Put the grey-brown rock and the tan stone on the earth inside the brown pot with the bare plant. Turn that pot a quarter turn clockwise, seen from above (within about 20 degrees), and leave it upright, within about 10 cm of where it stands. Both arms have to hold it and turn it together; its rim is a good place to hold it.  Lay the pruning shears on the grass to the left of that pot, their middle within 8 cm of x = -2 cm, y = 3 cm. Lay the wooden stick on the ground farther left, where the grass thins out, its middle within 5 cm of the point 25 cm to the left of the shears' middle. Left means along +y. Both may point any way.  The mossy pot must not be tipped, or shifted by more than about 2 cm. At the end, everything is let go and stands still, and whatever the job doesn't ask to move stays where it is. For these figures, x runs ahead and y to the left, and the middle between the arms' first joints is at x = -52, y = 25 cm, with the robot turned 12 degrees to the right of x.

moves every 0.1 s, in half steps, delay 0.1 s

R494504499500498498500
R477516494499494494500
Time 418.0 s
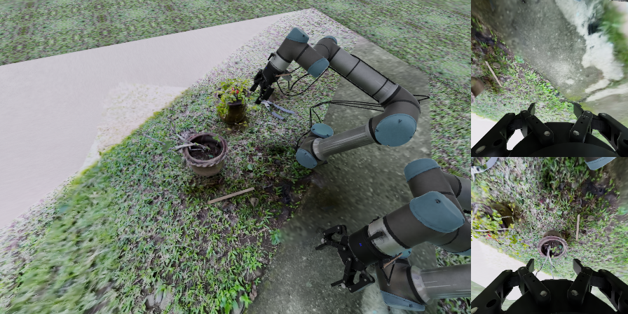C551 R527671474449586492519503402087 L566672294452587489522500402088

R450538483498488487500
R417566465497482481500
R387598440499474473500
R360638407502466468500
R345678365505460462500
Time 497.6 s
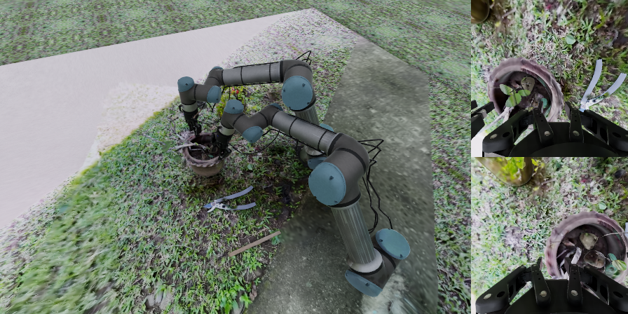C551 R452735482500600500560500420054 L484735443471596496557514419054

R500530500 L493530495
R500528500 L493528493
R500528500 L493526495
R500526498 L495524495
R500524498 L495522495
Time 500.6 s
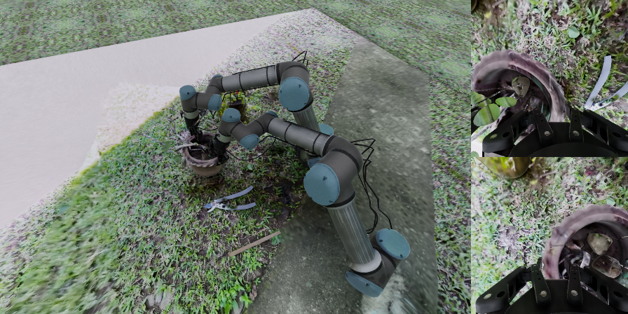C551 R452746482500600500560500420054 L481746442471596496557514419054

hold
R500498500500500500460 L500498500500500500460
R500498500500500500460 L500498500500500500460
R500500500500500500460 L500498500500500500460
hold
R500498500500500500460 L500498500500500500460
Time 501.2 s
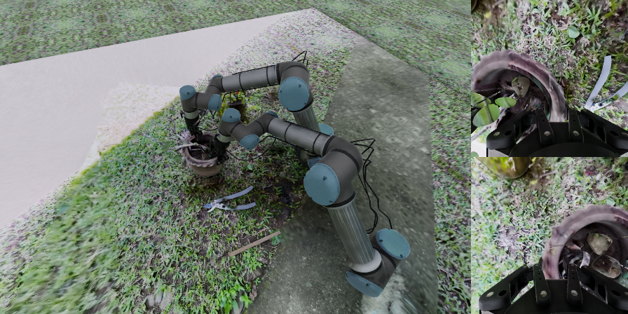C551 R452746482500600500560500420040 L481746442471596496557514419037

R500498500500500500466 L500498500500500500470
R500500500500500500472 L500498500500500500471
R500500500500500500472 L500498500500500500471
R500500500500500500472
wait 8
R500496500 L500496500
R500494500 L500494500
R500492500 L500492500
R498490500 L500490500
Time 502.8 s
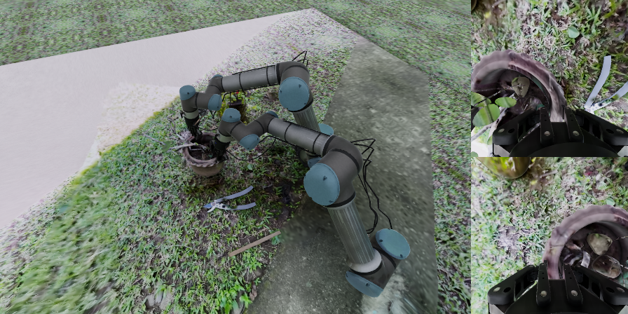C551 R452746482500600500560500420028 L481746442471596496557513419030

R498488500 L500488500
R498486500 L498486502
R496484499 L498482502
R496484499 L498480502
R498482502502502502490 L496478501502504502490
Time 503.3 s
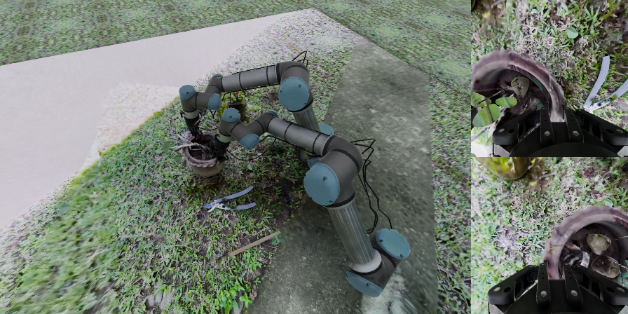C551 R453745482501600499560499420028 L481746442472596495557513419029

R500480502502506502490 L494478499502506502490
R506478503502512502490 L491476494502512502490
R510478504502516502490 L488474490502516502490
R517482505502524502490 L484478485502524502490
R524486504502528502490 L483482481502528502490
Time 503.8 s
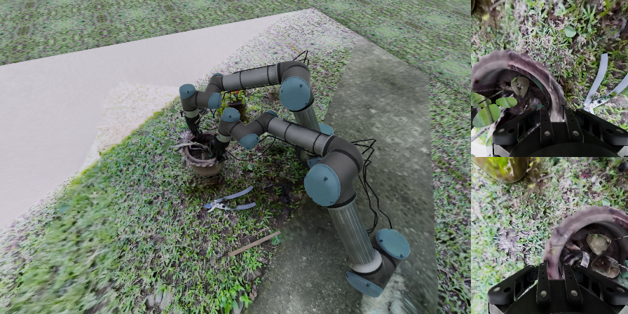C551 R453744482501600500557499418028 L481744441472596496554512417029

R532490505500536502490 L479484478502536502490
R536490504500540502490 L476484476502540502490
R540490503500544502490 L474486475502544502490
R544492502500546502490 L472486475502546502490
R534492502502536502490 L477486482502536502490
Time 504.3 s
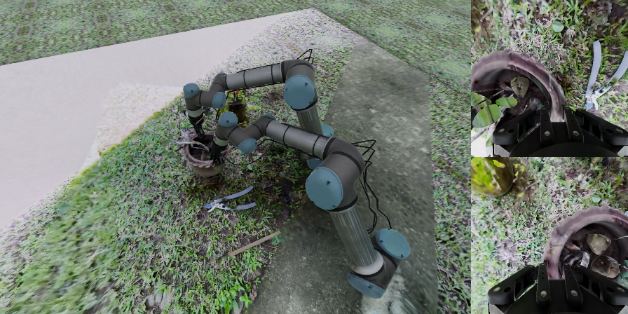C551 R459743482502600500541499409028 L478744437472596501538512408029

R535492500502538502490 L476486484502538502490
R535492498502538502490 L474486483504538503490
R529492499502530502490 L480486488504530503490
R531492497501534504490 L478486488504534503490
R533494498501536504490 L475486490502536502490
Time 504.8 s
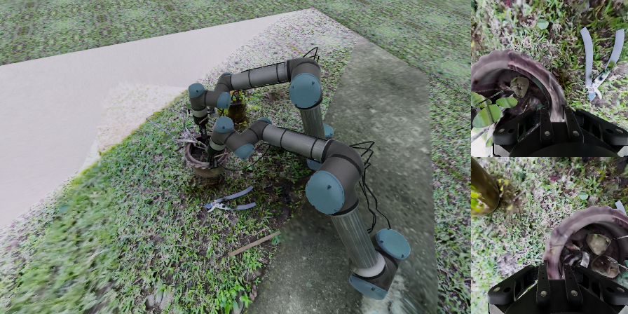C551 R464743482502600500523499403028 L475744434473596507519512403029

R529494497502530502490 L479486492502530502490
R531494495500532502490 L477488492502532502490
R534492494500534502490 L475486492502534502490
R527494495500530502490 L477488494502530502490
R532494493500534502490 L475488494502534502490
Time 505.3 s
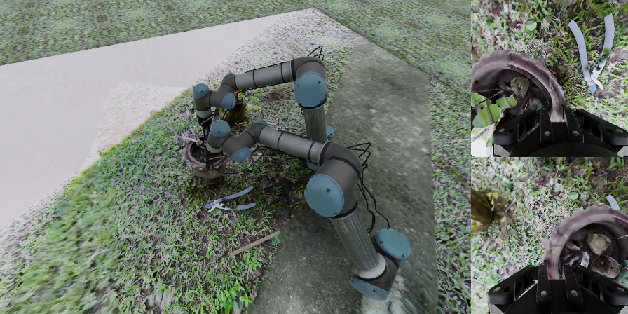C551 R470743481502600500506500400028 L472744432475596511503512401029

R534494492502536502490 L474488496504536503490
R528494493502530502490 L476488496504530503490
R530492491502532502490 L476488498504532503490
R533492487501534504490 L474486498502534502490
R528492489501530504490 L478486498502530502490
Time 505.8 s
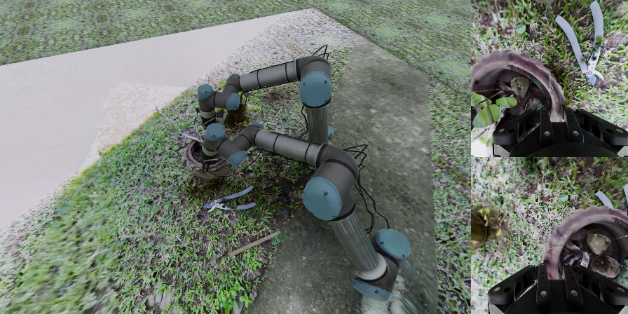C551 R475743479502600500489500401028 L469744431477596516486513402029

R531494487502534502490 L476486498502532502490
R533494483502534502490 L476488498502534502490
R529494487502530502490 L478488500502530502490
R531494483502532502490 L478488500502534502490
R532494481502534502490 L475488502502534500490
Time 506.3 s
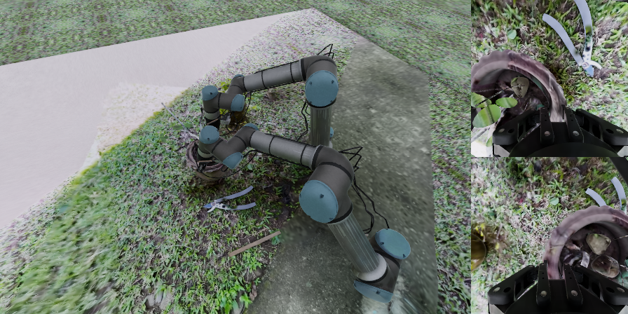C551 R480743477501600500473500404028 L466744430480596520470513406029

R527494482500530502490 L479488502502532500490
R530494481500534502490 L477488504502532500490
R530494479500534502490 L477488504502534502490
R528496480500532502490 L479486504502530502490
R528496478502532502490 L481486505502532502490
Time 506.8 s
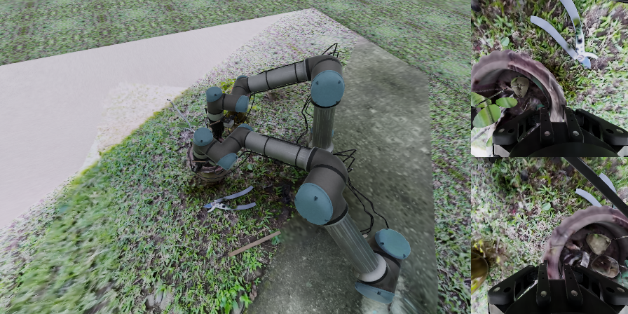C551 R485743474501600500457500410028 L463744430484596523454513412029

R528496478502532502490 L481488505502532502490
R526494478502532502490 L481488507502532502490
R524496478502530502490 L483488507502530502490
R522496479502528502490 L483488507502528502490
R520498481502526502490 L484490507502526502490
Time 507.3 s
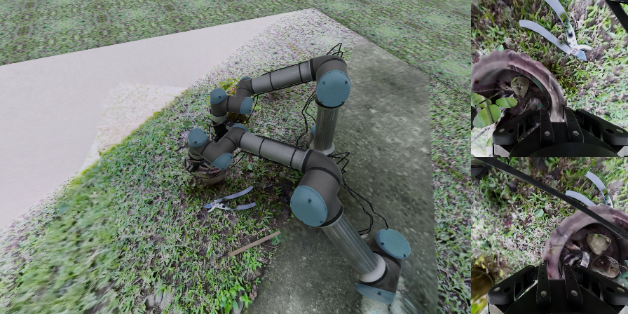C551 R490743471501600500443500418028 L461744431488596525440513421029

R520498481502524502490 L486490508502524502490
R515498486500518502490 L489490506502518502490
R512498488500518502490 L489490506502516502490
R510498488500516502490 L491490507502516502490
R508498487500516502490 L489490504502516502490
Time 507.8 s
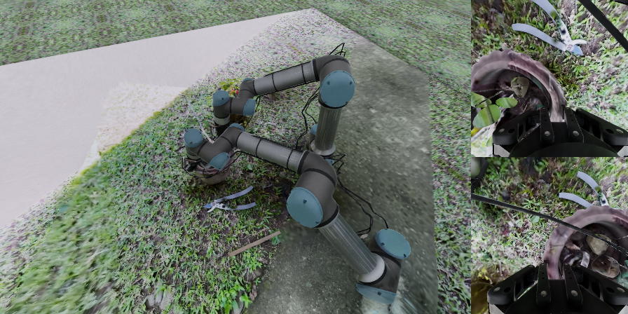C551 R493743468501600500434501425028 L460744432491596526432513428029

R508498487502514502490 L491490505502514502490
R508498489502514502490 L491490505502514502490
R505496493502510502490 L493490505502510502490
R505496495502510502490 L493490505502510500490
R503498494502508502490 L493490505502508500490
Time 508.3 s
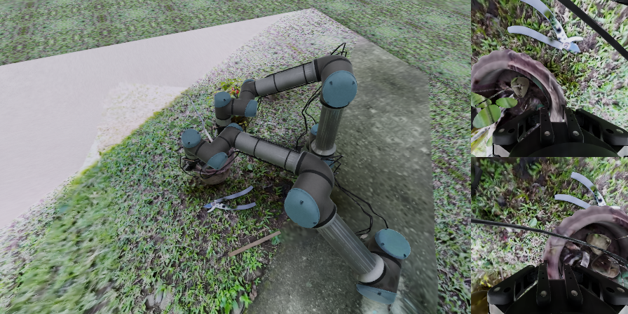C551 R494744466501600500428501430028 L459745432493596527427513433029

R503498494502508502490 L493490505502508500490
R503498494500508502490 L493490503502508502490
R503498494500508502490 L493490503502508502490
R503498494500508502490 L493488503502508502490
R503496496500506502490 L493488503502506502490
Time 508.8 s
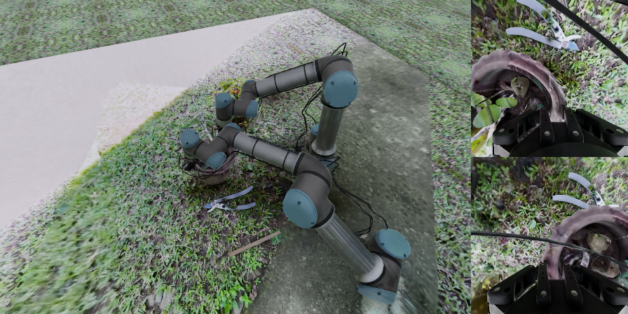C551 R495744465501600500426501433028 L459745433494596527424514436029

R501498496502506502490 L493490503502506502490
R501498496502506502490 L493490503502506502490
R501498496502506502490 L493490503502506502490
R503498496502506502490 L493490503502506502490
L495490503
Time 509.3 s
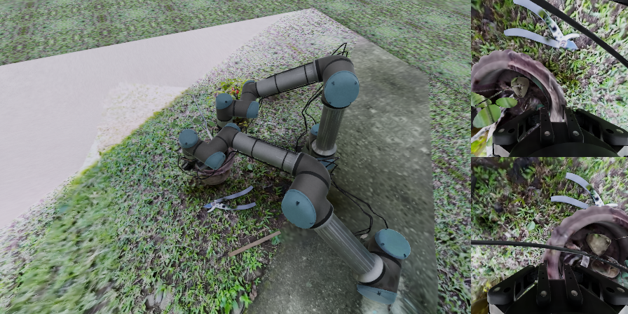C551 R496744464501600500424501436028 L458745433495596528422514439029

R500500498 L496492501
R498500500 L496492501
R498502500 L496494501
R498504502 L496496501
R498502502 L496496501
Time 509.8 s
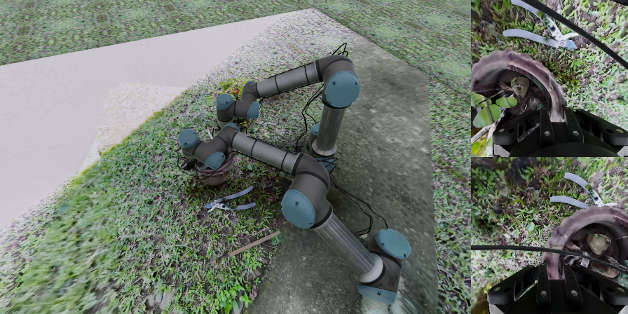C551 R496745464501600500423501437028 L458746433495596528421513440029

L496496501
L498494502
L498494502
L498494502
L498494502
L498494500
L498494500
L498494500
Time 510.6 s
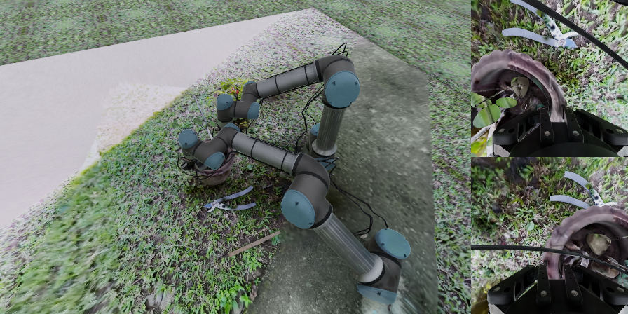C551 R496745464500600500422500437028 L458746434495596528421513440029

L498494500
L498494500
L500496500
L500496500
R500500500500500500526 L500496500500500500525
R500500500500500500526 L500496500500500500525
R500500500500500500526 L500498500500500500525
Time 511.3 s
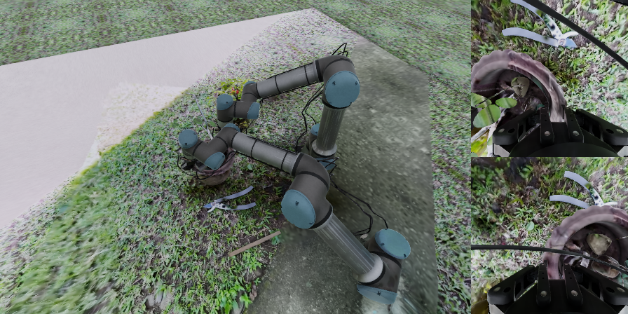C551 R496745464500600500422500437028 L458745434495596528421513440029

R500500500500500500526 L500498500500500500525
R500500500500500500525 L500498500500500500523
R500502498498500500512 L504512499498500498508
L504514499
L504514499
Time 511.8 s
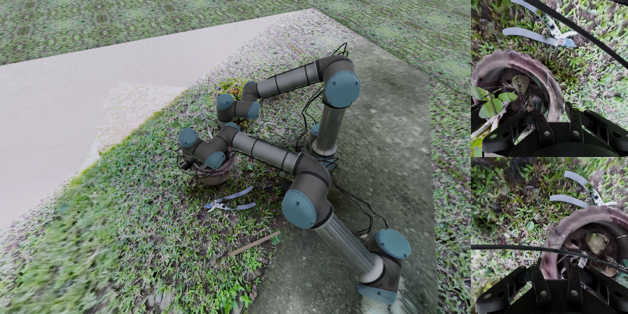C551 R496745464500600500422500437054 L457743434494596529421513440054

L502512498
L502510500
L500504500
hold
hold
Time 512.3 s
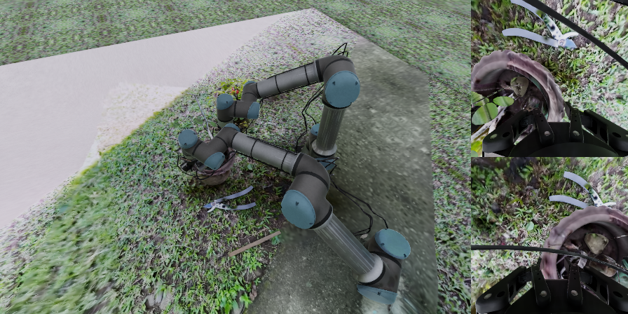C551 R496745464500600500422500437053 L458745433495596528421513440054

R502490500 L498482498
R502478500 L501472494
R500464500 L502462490
R498454502 L502452488
R498450502 L500448486
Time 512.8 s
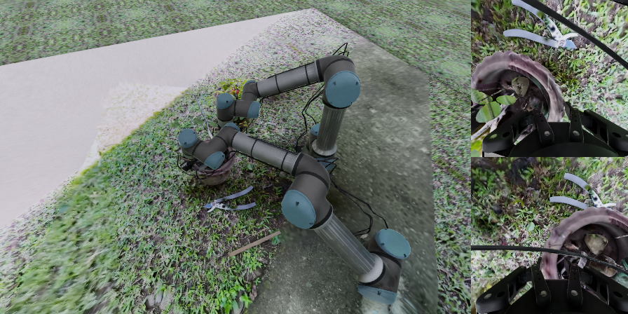C551 R496743464501600499422500437053 L458744433495596528421514440054

R498450502 L501448484
R498448502 L501446484
R498446500 L501446484
R498446500 L501446484
R498446500 L501444484
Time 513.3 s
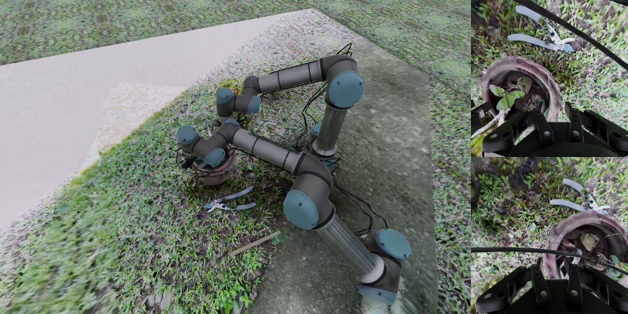C551 R496736464501600499422500437053 L458737431495596528421513440054

R498446500 L501444484
R498450500 L500450486
R498462500 L500460488
R498474500 L499472492
R498484500 L501482494
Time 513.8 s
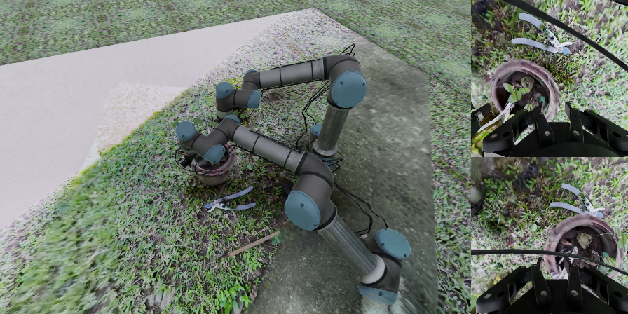C551 R496730464501600499422500437053 L459731429495596528421513440054

R498490500 L501486496
R498494500 L500490498
L500492498
L500496498
hold
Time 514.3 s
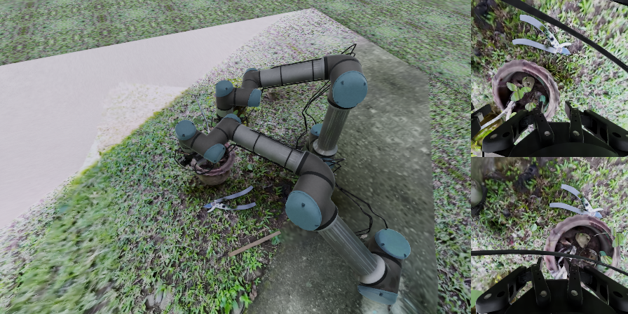C551 R496728464500600500422500437053 L459729429495596528421513440054

hold
hold
hold
hold
hold
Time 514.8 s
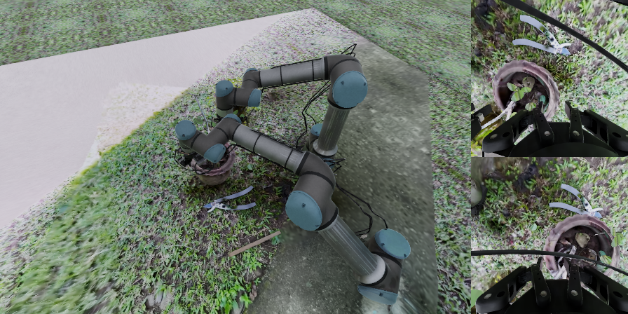C551 R496728464500600500422500437053 L459728428495596528421513440054

hold
hold
hold
hold
hold
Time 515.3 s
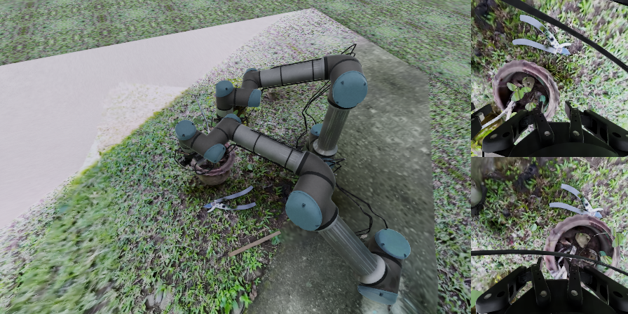C551 R496728464500600500422500437053 L459728429495596528421513440054

hold
hold
hold
hold
hold
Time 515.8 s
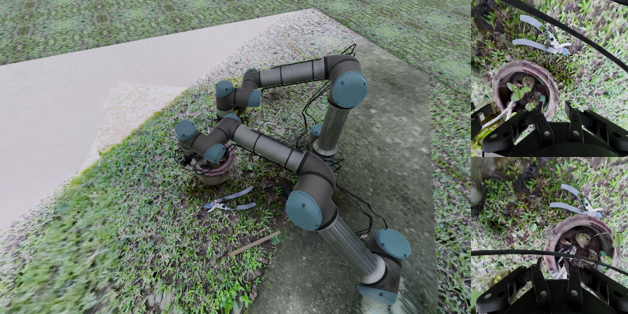C551 R496728464500600500422500437053 L459728429495596528421513440054

done
